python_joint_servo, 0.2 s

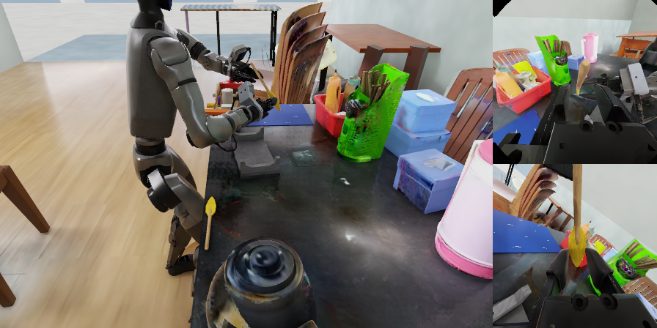R joints -22 -35 44 -8 -6 4 -23, 328 -38 153, 88 48 5, 35 -71 61, 25. L joints -62 69 -81 -9 -66 -24 -12, 299 22 215, 44 -89 -11, -90 -44 -8, 37. Camera -124 -886 519, 33 78 -54, 92 -39 0
right.servo_j([-0.391, -0.619, 0.765, -0.143, -0.101, 0.063, -0.395])
right.gripper.move(0.025)
left.servo_j([-1.085, 1.212, -1.411, -0.162, -1.149, -0.419, -0.206])
left.gripper.move(0.037)

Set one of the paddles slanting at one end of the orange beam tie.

right.gripper.move(0.000)
left.servo_j([-1.104, 1.183, -1.408, -0.143, -1.146, -0.400, -0.194])
left.gripper.move(0.036)
